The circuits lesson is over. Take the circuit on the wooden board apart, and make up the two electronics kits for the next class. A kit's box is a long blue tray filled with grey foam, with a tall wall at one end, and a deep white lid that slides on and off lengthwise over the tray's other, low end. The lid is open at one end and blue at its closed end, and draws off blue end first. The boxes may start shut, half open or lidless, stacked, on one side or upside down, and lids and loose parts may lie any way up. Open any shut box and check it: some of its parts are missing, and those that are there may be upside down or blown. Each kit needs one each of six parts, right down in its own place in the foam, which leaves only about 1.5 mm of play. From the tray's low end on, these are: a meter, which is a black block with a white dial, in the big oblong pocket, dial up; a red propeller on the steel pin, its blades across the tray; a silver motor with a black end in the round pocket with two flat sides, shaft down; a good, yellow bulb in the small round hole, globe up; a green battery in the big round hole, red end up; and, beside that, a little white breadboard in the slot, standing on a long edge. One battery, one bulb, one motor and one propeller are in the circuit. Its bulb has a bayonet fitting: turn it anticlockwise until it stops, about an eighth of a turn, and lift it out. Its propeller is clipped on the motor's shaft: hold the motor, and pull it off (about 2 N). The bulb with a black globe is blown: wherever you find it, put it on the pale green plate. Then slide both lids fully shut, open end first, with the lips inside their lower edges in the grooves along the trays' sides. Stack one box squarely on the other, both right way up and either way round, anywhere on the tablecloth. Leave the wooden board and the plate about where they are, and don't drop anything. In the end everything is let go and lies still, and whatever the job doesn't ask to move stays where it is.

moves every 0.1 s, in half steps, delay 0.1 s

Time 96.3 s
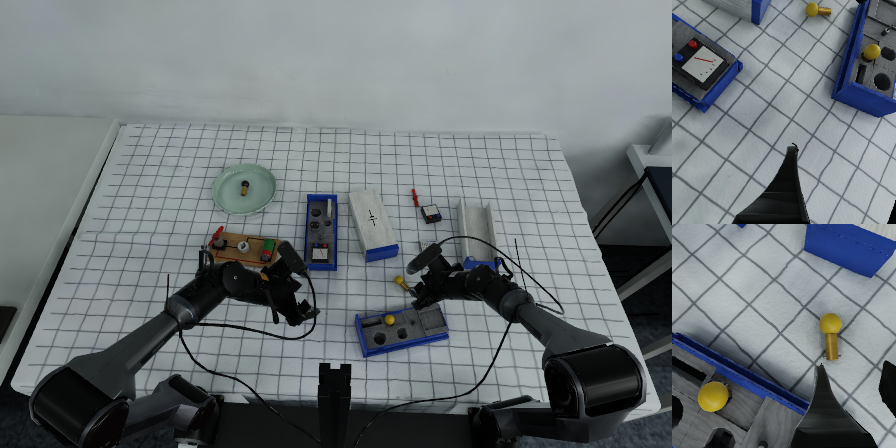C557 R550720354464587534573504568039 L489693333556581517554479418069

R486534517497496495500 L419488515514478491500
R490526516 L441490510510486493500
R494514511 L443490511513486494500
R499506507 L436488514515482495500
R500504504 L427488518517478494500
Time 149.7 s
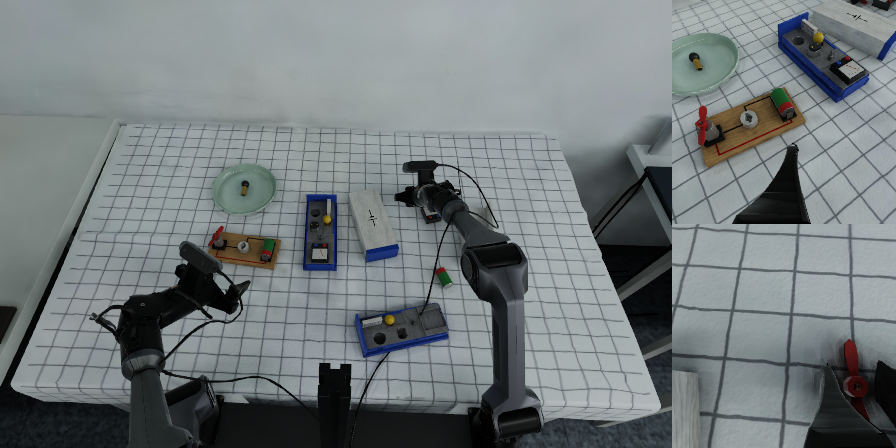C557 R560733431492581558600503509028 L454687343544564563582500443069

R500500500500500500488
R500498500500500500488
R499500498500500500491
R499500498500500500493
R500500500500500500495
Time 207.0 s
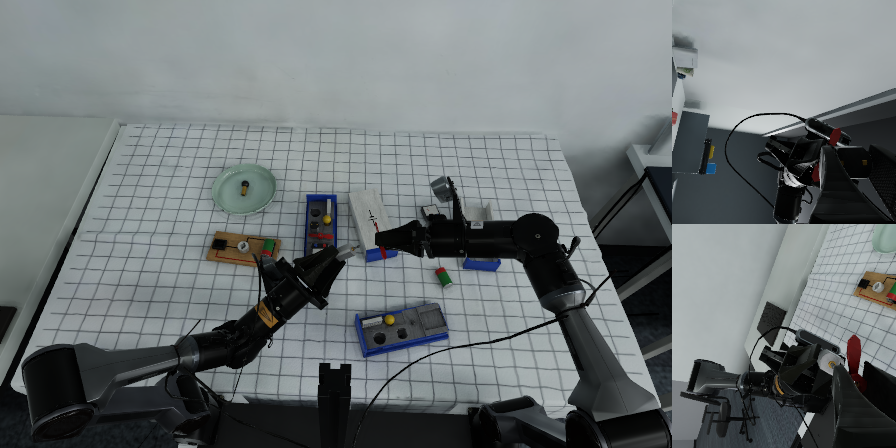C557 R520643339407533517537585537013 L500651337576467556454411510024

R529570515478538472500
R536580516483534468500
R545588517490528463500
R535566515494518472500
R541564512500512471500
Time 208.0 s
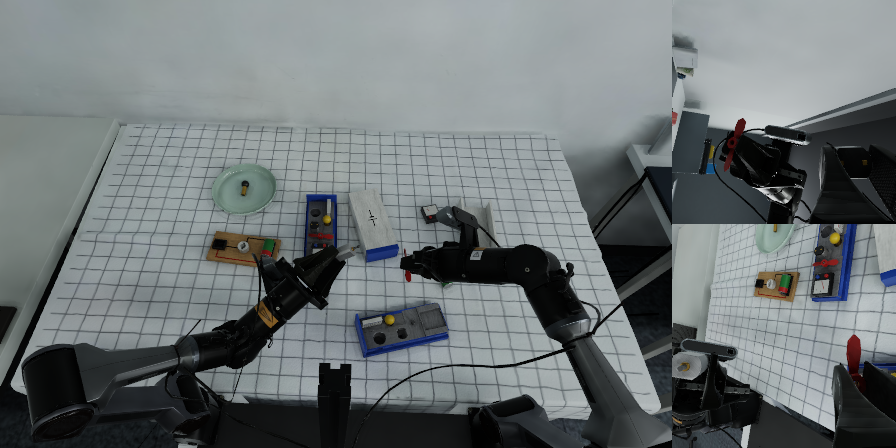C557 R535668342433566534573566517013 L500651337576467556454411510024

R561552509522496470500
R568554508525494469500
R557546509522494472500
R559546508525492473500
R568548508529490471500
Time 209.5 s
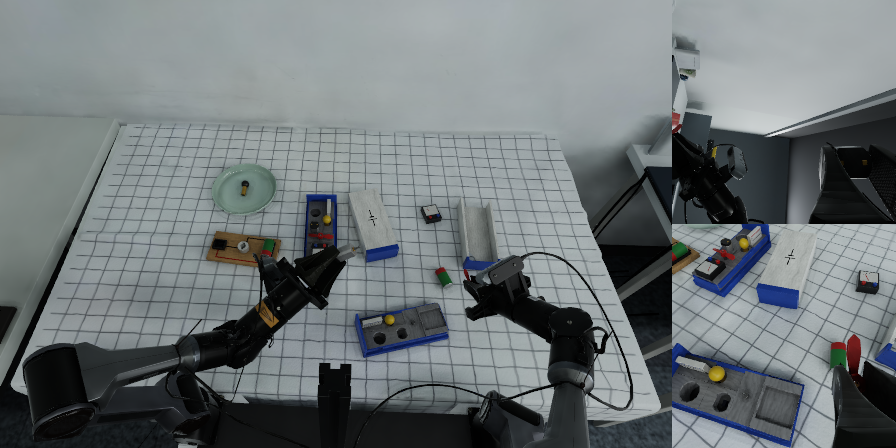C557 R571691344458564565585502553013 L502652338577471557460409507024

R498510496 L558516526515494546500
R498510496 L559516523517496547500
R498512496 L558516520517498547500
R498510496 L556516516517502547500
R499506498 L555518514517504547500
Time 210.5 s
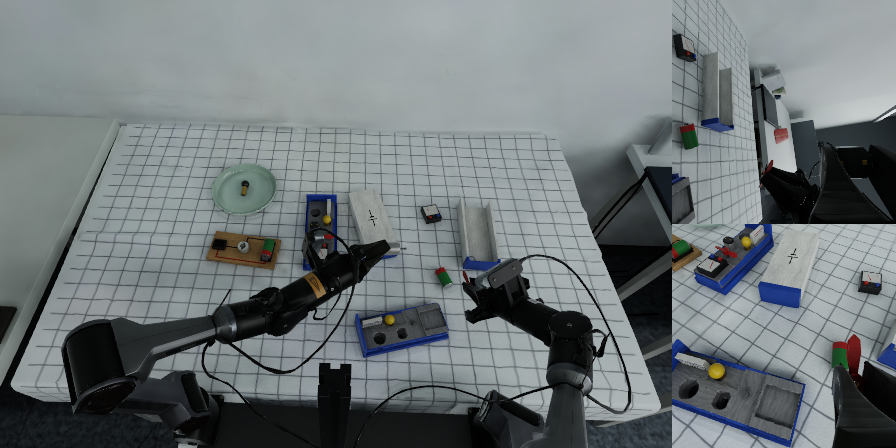C557 R571693343458564564585503553013 L524658345584509554519403487024

L543522498518516544500
L540524497516518545500
L539524493518518544500
L535526490517520543500
L534526487517522543500
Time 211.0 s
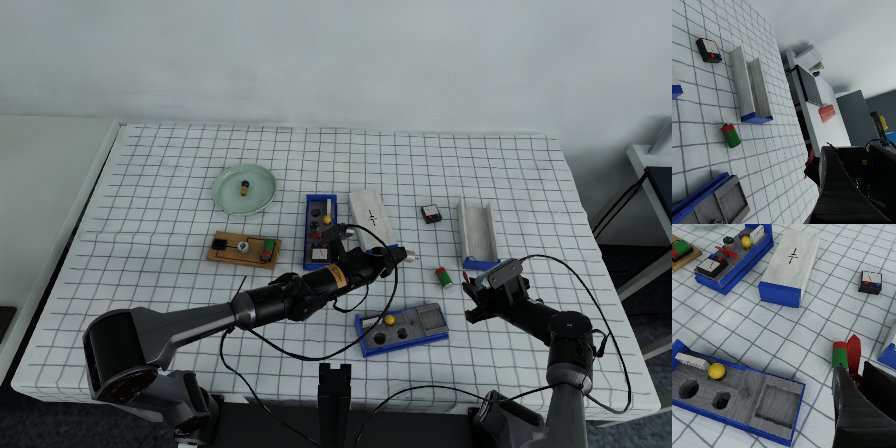C557 R571693343458564564585503553013 L534664345583529547545415474024

L531526486517524541500
L530528484517526541500
L527528481517528541500
L524528480517530541500
L521530479516532539500
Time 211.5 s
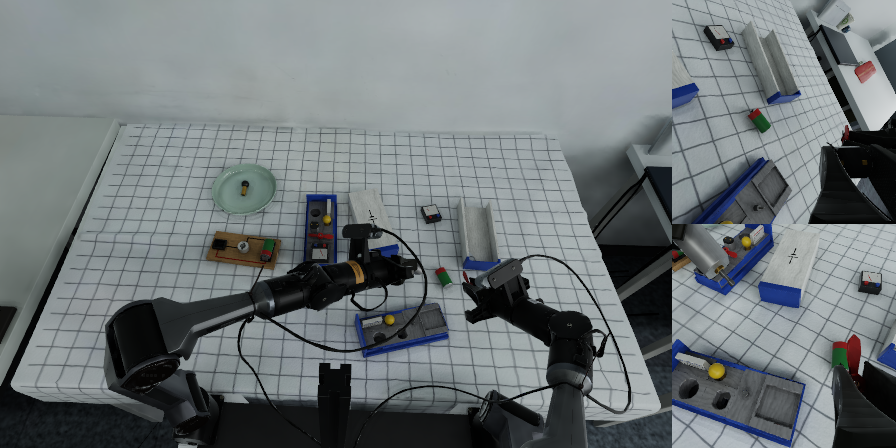C557 R571693343458564564585503553013 L541672343578551536562435456024

L519530478515532537500
L517530475512532536500
L514530474511534534500
L512530473511536534500
L510532473511538534500
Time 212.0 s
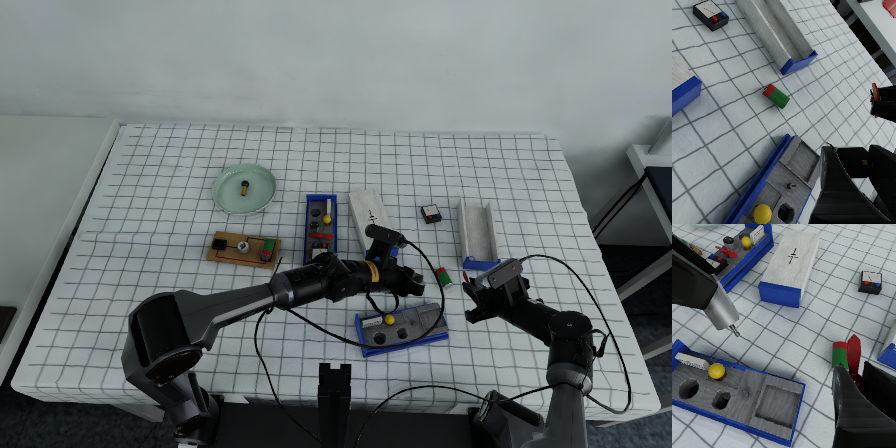C557 R571693343458564564585503553013 L544679340571566526565454440024

L508532470508538532500
L507532468508538532500
L505532467505540531500
L502530466504540529500
L497532466504542529500
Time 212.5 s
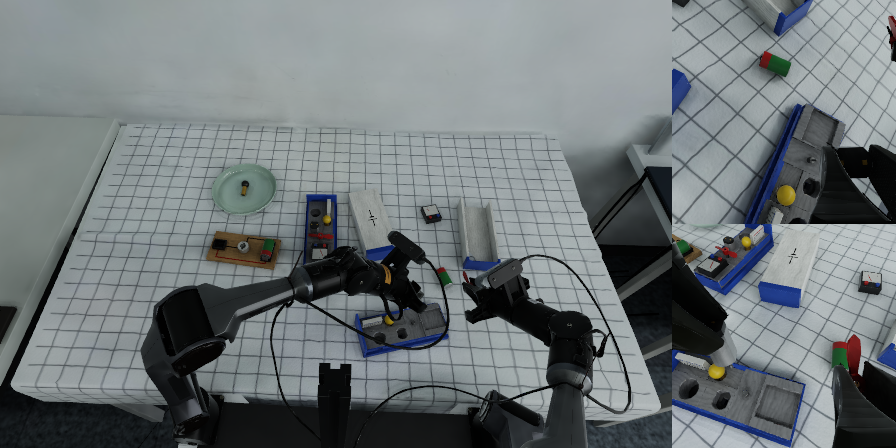C557 R571693343458564564585503553013 L546688335559580513556471422024

L497532464504544527500
L497532464502542523500
L496528467500538520500
L496522471499532516500
L497514475500526513500
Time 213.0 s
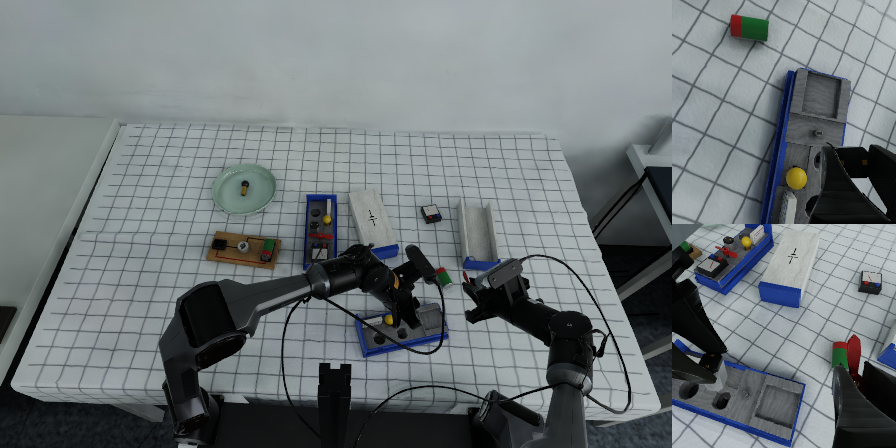C557 R571693343458564564585503553013 L545697330546589500538481409024

L499510478498522510500
L498506481499518507500
L498506481499518507500
L499506483498516505500
L498506481498516505500
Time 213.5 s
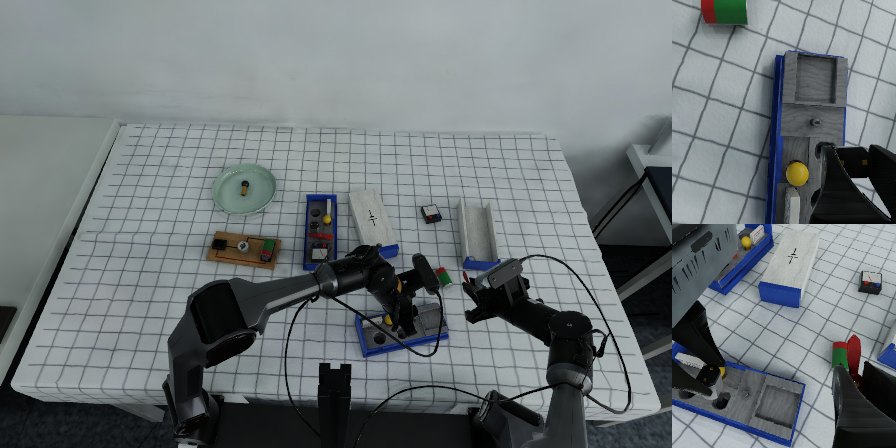C557 R571693343458564564585503553013 L545701327539592495528483405024

L499502483498514505500
L500496487499510503500
L501490488498506501500
L502488490
L502488490
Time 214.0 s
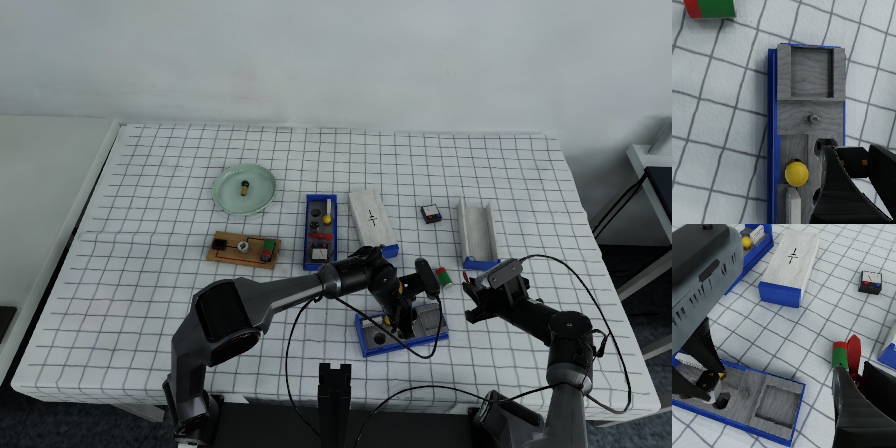C557 R571693343458564564585503553013 L544703326537593493523483404024

L502490490
L500492491
L500494496
L501496497
L500496500
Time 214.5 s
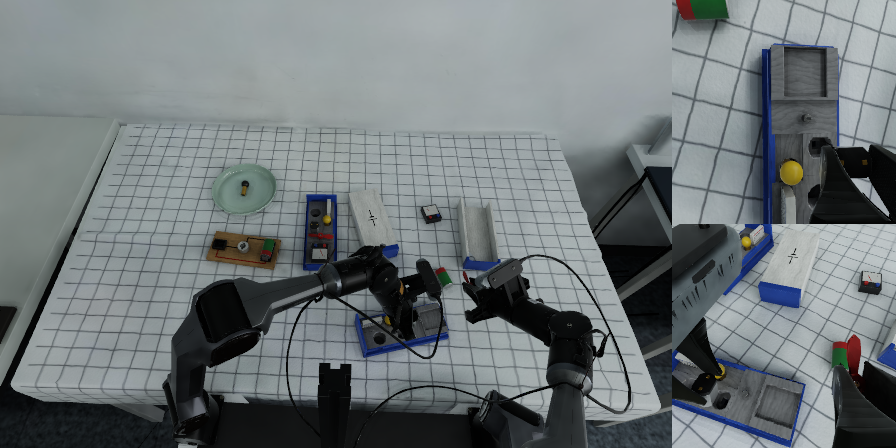C557 R571693343458564564585503553013 L544702325536593491522483404024

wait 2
L500506500500500496500
L500514500501500493500
L498520501502500490500
L499522503501498488500
L498512505502498490500
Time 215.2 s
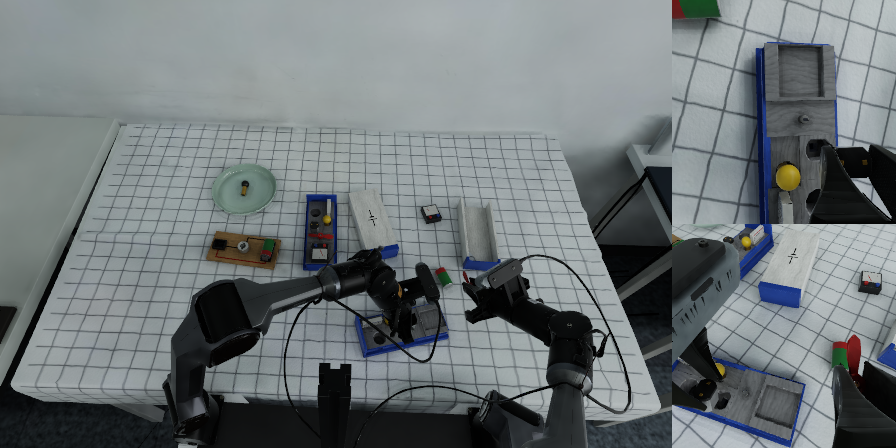C557 R571693343458564564585503553013 L544704324539592490520481404024

L499510507503496492500
L497510508502496495500
L497510508502496495500
L497512508
L497514508
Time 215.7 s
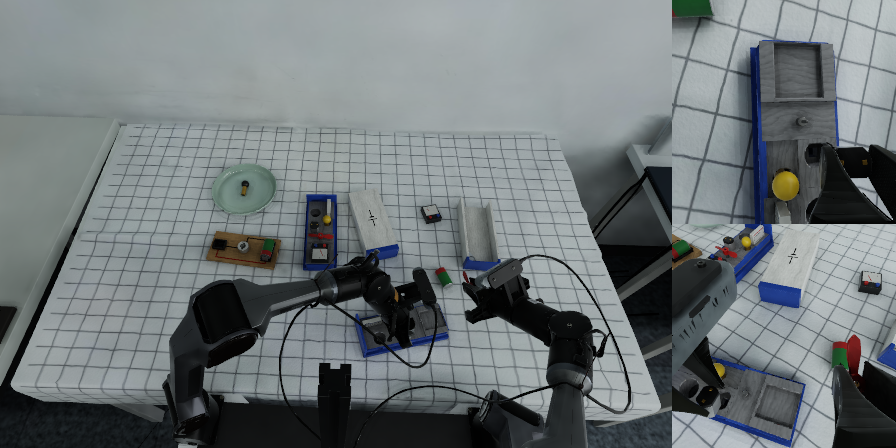C557 R571693343458564564585503553013 L545707323542590490519481404024

L497514508
L495510509
L495510509
L493510508
L493510508
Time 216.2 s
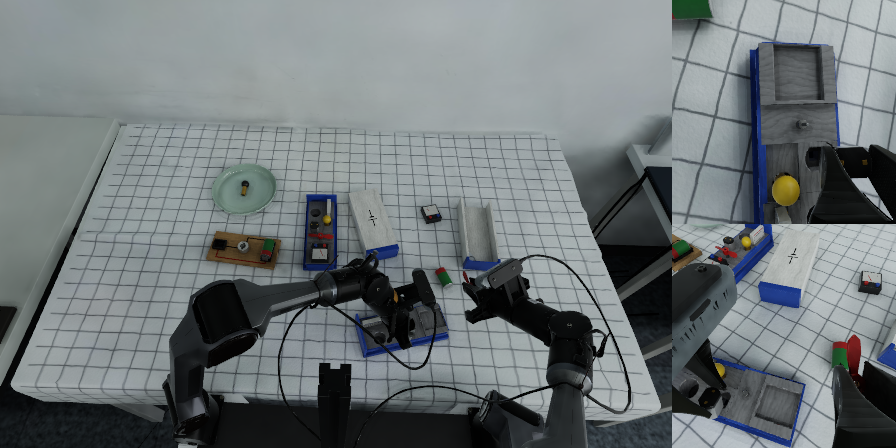C557 R571693343458564564585503553013 L545708323543590491519481404024

L493510508
L493510508
L494510507
L494508507
L494508507
L494508507
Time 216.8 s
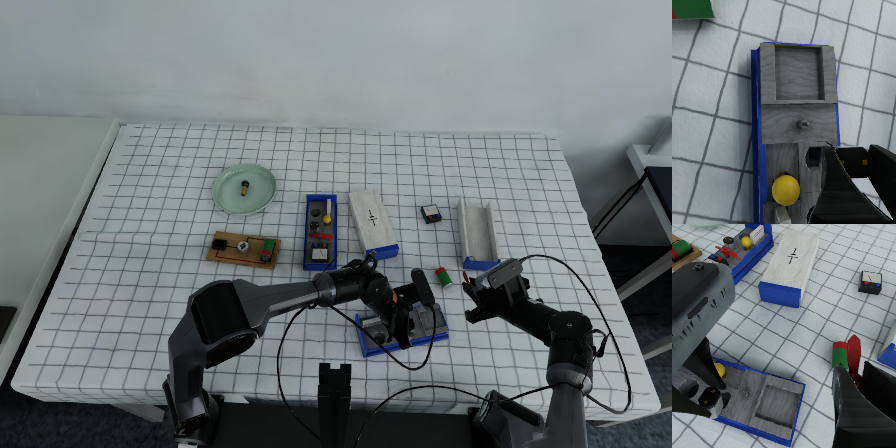C557 R571693343458564564585503553013 L545708323544589491520481404024

L495508504
L495508503
L496506502
L496506502
L496512500
L494516501500502504500
L494520501
L494524501
L495524504
L496522506
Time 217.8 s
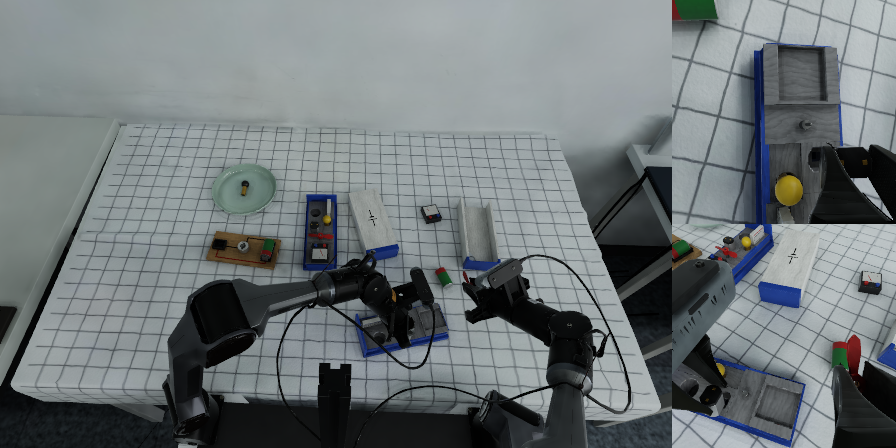C557 R571693343458564564585503553013 L545708324545589491520481404024

L497522508
L500524509498502505500
L501522511498502505500
L501522511499502507500
L506510499501502502500
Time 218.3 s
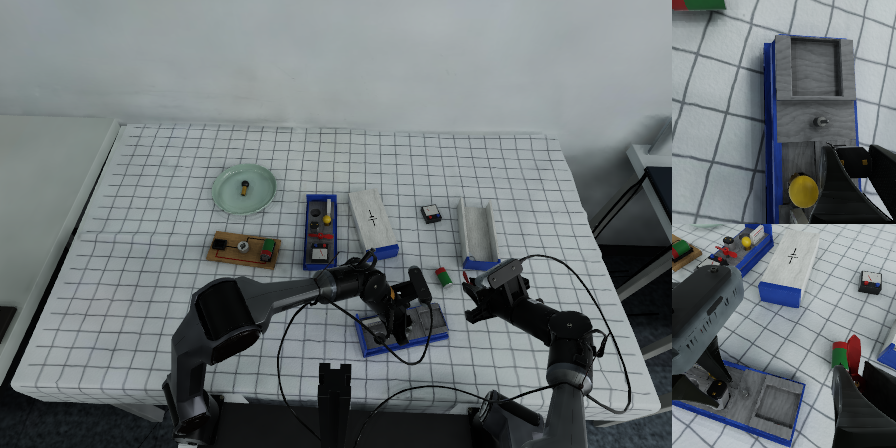C557 R571693343458564564585503553013 L544711326543590492521481404024

L508502494505502497500
L507502492506500495500
L507502492510500493500
L506504493512500492500
L506504493514500491500
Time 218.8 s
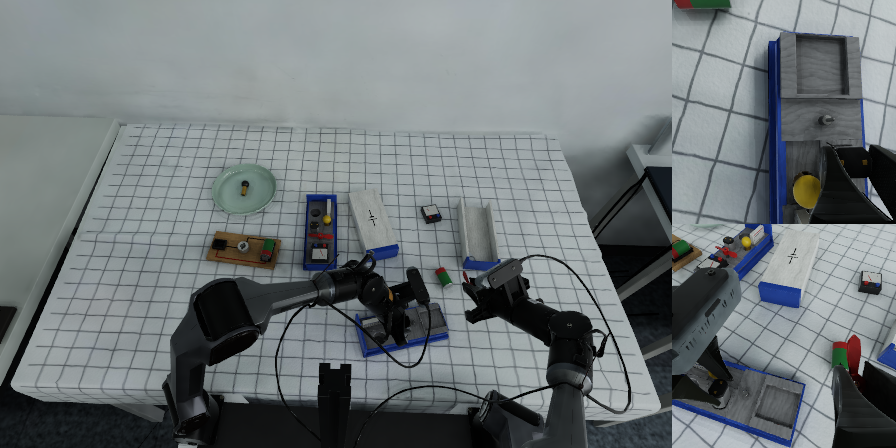C557 R571693343458564564585503553013 L544712326545589494521483404024

L506506493514502491500
L505506491514502491500
L505510491514502491500
L504514489514500491500
L504518489514500491500
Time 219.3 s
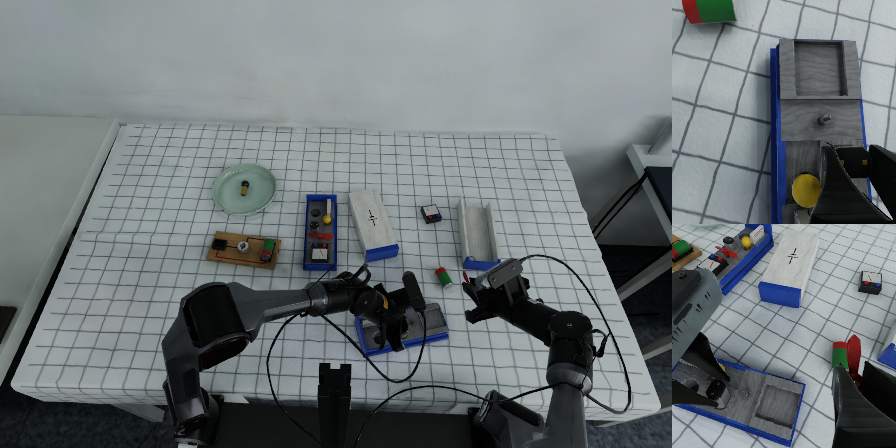C557 R571693343458564564585503553013 L543712325550586503521491403024

L503518488514500491500
L504516489509500496500
L504508489
L504504489
L504502489
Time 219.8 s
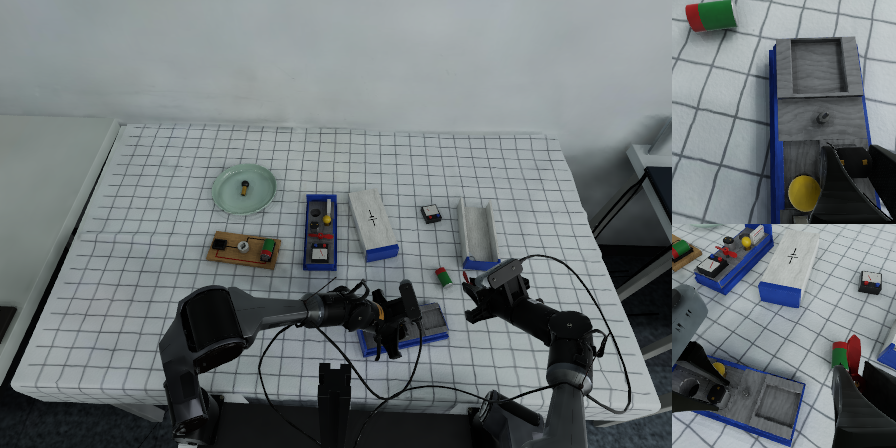C557 R571693343458564564585503553013 L543715324554584510520498402024

L504502489
L504502489
L504502489
L504502489
L504502489497500499514
L504502489497500499507
L505500491
L509492496
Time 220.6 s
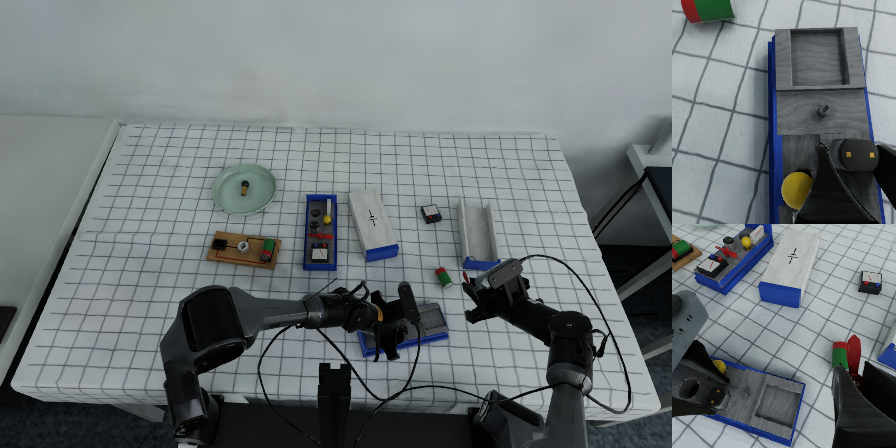C557 R571693343458564564585503553013 L542716323552585509520498402032

L510490498
L508490498
L498478496
L487464495
R482514495487506495500 L471448494
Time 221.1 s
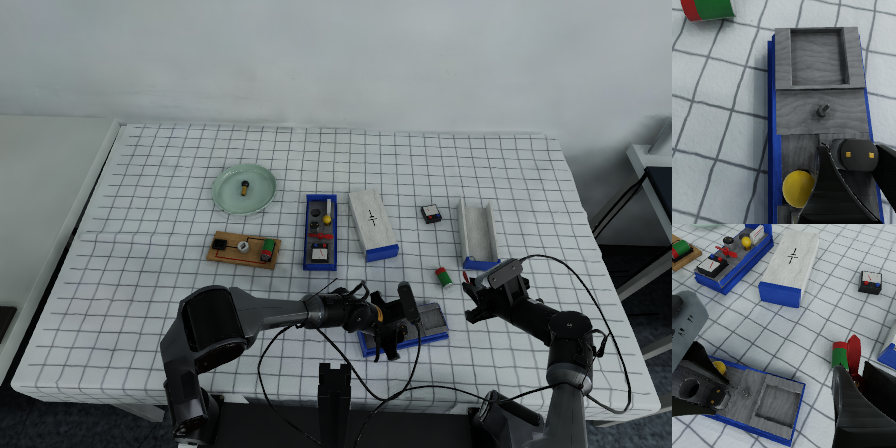C557 R571693343458564564585503553013 L542715323553584509521497402031

R465526487473514490500 L454442495502498499500
R462534484467522486500 L436450499502492499500
R480518494479520488500 L448470502503492501500
R479514498483520488500 L443472506502490499500
R483504501489514490500 L458482504500494500500
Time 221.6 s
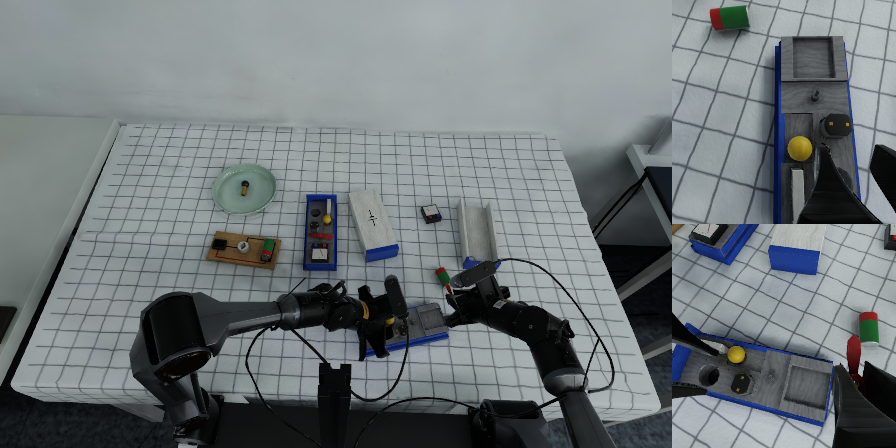C557 R563700339466578552588507547013 L534706322555583512523499403031

R476510500484516490500 L444478508502490499538
R471516498482518489500 L431474512504486498538
R468520497480518490500 L423472514503484497524
R470526496479518488500 L418474518505482496506
R468532493476518487500 L416476519504480494500
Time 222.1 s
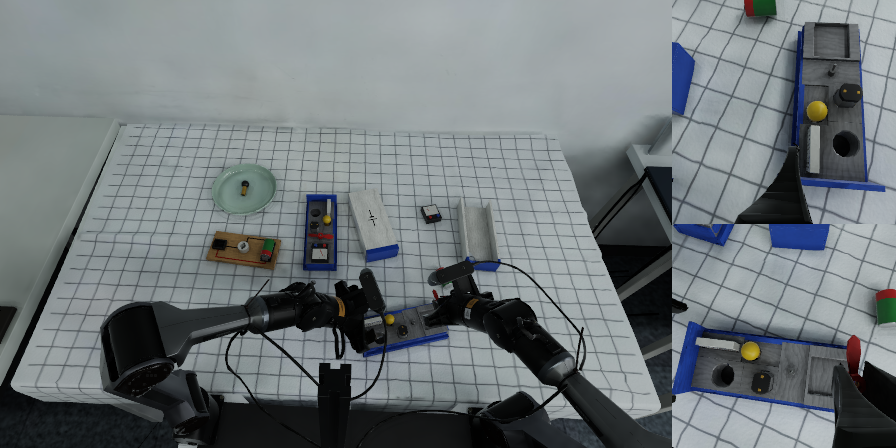C557 R557704336476586544592507538013 L523701324556581518531500405068

R467534491476516487500 L419478520504480494500
R471536494479516488500 L418478522505480496500
R473538495479514488500 L416478523506480495500
R475538494482512489500 L414480520506480495500
R481532498487510491500 L412484519505480496500
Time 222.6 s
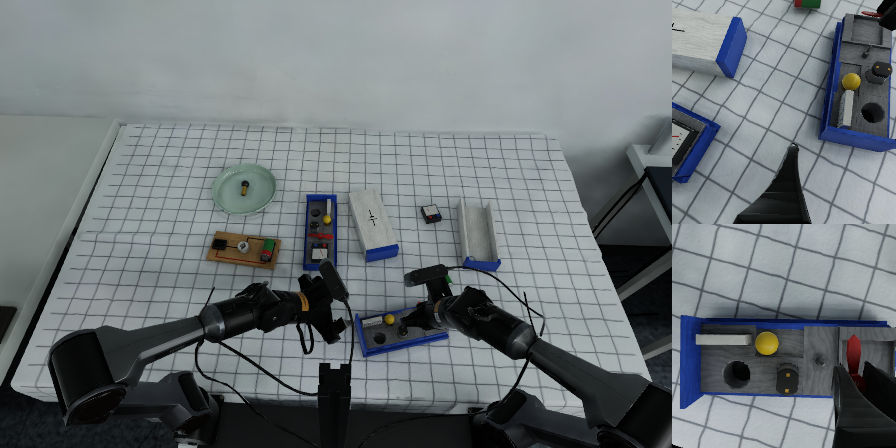C557 R550714333488595527597505526013 L505695329556577530546501411069

R487526501490506493500 L410486520505480496500
R493524503493504494500 L409488518505480496500
R494514505 L438492509503488497500
R494504507 L440494508503488497500
R493498508 L431492512503484497500
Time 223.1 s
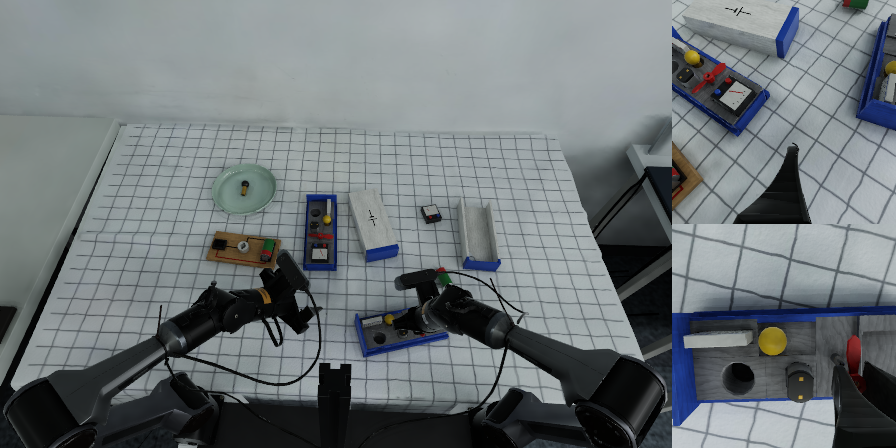C557 R549719332493597522597502523013 L491692334554574540557502418069

R493498510 L416492514502480495500
R493496510 L442496507501488497500
R495496509 L444496504502488495500
R497496508 L435494508502486495500
R498498505 L422492512504482494500
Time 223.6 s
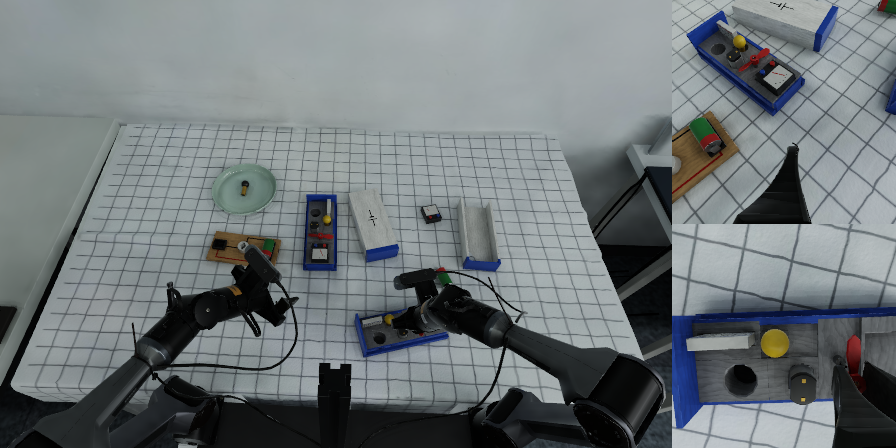C557 R548719332492597522597503522013 L478690338551571549567502426069

R500500504 L449494504502490495500
L453494499502492495500
L453494502502492495500
L451494503502490495500
L461494501502492495500
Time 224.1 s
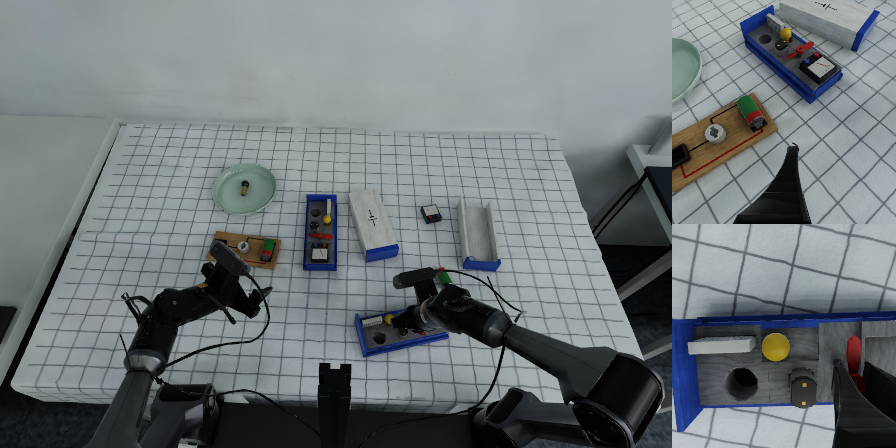C557 R548719333492597522597502523013 L464689341547568556576501435069

L472496497502496495500
L480496496500498496500
L485496496500498496500
L488498497
L489496496500498496500
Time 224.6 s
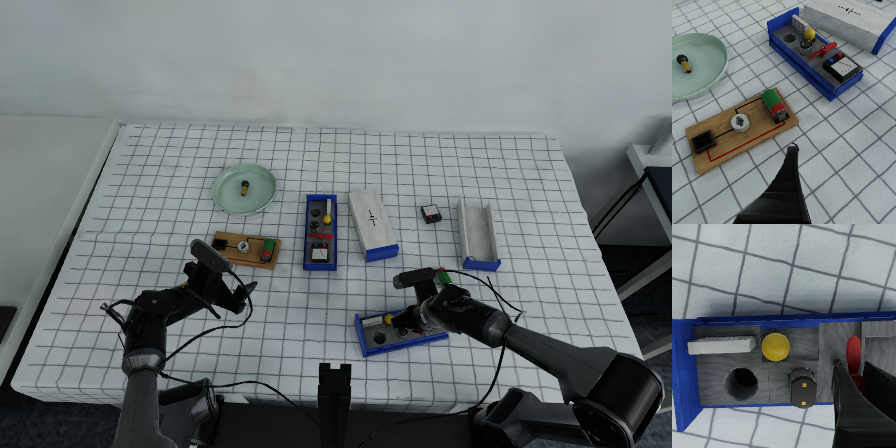C557 R548719333492597522597502523013 L457687343544566561580501440069

L490494498
L490494498500498496500
L490494498
L496494500
L502496499
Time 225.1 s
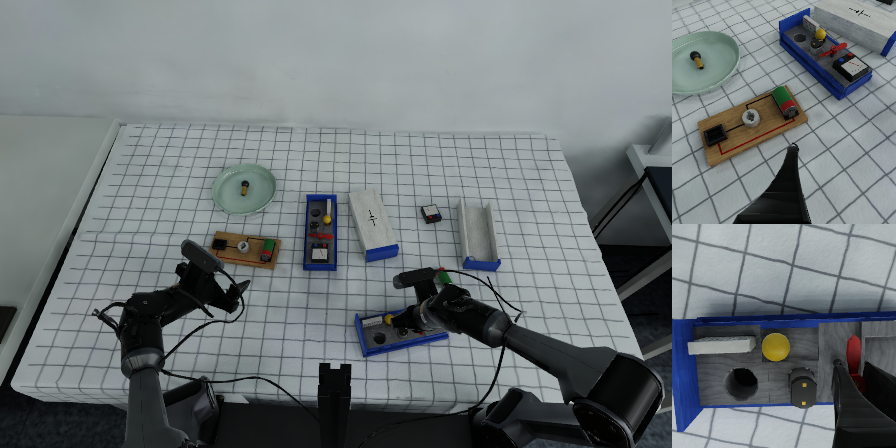C557 R548719333492597523597502523013 L454687343543565563582501443069

L505496497
L505496497
L505496497
L505496497
L504498498
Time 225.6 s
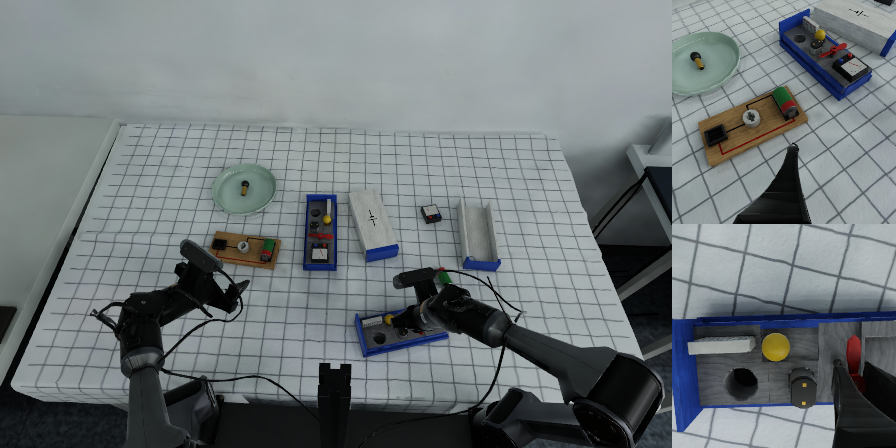C557 R548719333492597523597502523013 L454687343543565562582501442069

hold
hold
hold
hold
R499502503502500499500
R497506508504498500500
